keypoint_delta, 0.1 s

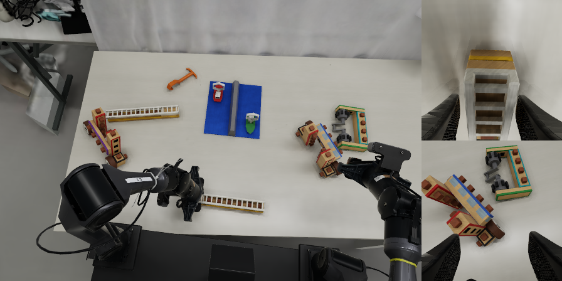R 415 720 242, 18 77 62, 96 0 -28, 62. L -24 925 197, 25 97 -3, 12 0 99, 51. Camera 950, 2 92 39, 100 -2 0

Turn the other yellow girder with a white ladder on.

R500500500495500501504500499 L502506499500500506499500497
